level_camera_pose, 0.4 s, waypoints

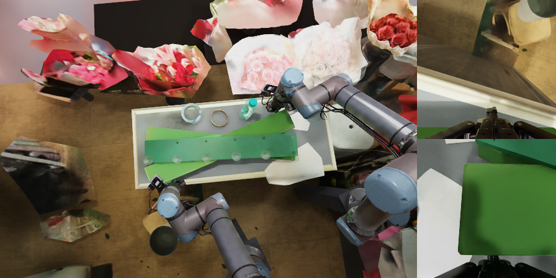R 329 1134 310, 6 99 -14, -92 0 -39, 0. L -174 1136 -46, -10 97 22, -92 0 -39, 0. Camera 1176, 0 99 15, 100 0 0
R582783327506599486408500461000 L457784239490597522408500461000

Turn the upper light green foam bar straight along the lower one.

R589784315506597475403500476000 L451784252494597524403500476000
